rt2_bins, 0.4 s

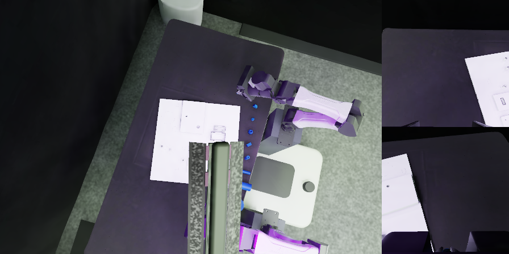R 271 -304 132, 73 -15 -67, -20 -98 1, 9. L 334 245 212, 74 -2 -68, -3 -100 0, 73. Camera 382 144 1338, 5 -20 -98, -97 -25 1

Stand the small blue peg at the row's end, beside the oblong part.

0 81 98 106 128 128 77 255 128 128 128 128 128 128 2
